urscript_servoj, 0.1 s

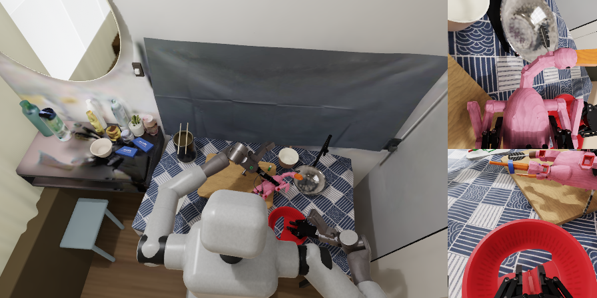R joints -66 46 36 -117 28 -3 57, 221 -265 61, 37 75 -55, 87 -49 -9, 21. L joints -60 5 65 -68 -103 66 12, 406 -185 108, -15 -71 -69, -61 -48 63, 62. Camera -181 10 1243, 56 4 -83, 7 -100 0
servoj([-1.1446, 0.8115, 0.6197, -2.0406, 0.4948, -0.0540, 0.9865]) # right
rq_move(178) # right
servoj([-1.0404, 0.0844, 1.1432, -1.1819, -1.7958, 1.1466, 0.2120]) # left
rq_move(31) # left

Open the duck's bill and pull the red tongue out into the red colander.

servoj([-1.1440, 0.8124, 0.6197, -2.0406, 0.4948, -0.0539, 0.9865]) # right
rq_move(174) # right
rq_move(178) # left
